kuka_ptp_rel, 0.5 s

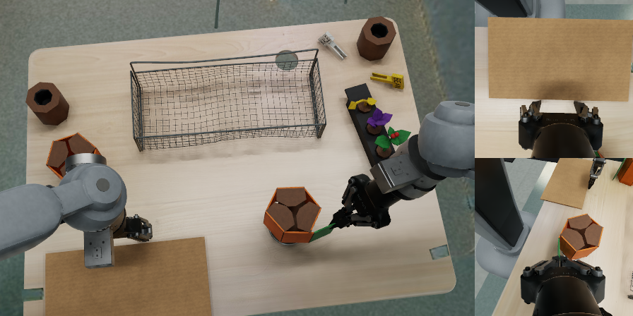R joints 2 31 -77 105 20 -11 -46, 295 -140 105, -16 47 -87, 95 30 -1, 2. L joints 9 -36 75 -101 46 -24 54, 326 234 9, -3 0 -100, 0 100 0, 71. Camera 100 46 1077, 33 -4 -94, -11 -99 0

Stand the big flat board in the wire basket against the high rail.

R: PTP_REL {A1 1.06, A2 -0.88, A3 0.41, A4 1.32, A5 0.43, A6 -0.74, A7 -1.04}
R: GRIP(0.0)
L: PTP_REL {A1 0.55, A2 0.90, A3 0.38, A4 -1.70, A5 0.64, A6 1.14, A7 0.18}
L: GRIP(70.3)
